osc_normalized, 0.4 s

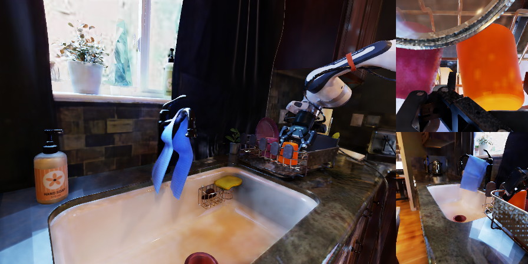R 504 -236 329, 4 52 -86, -100 9 1, 76. Camera 140 574 516, 76 -62 -18, -62 -78 8

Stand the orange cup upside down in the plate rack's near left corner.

[-0.063, -0.145, 0.434, -0.002, -0.004, -0.002, -0.89]
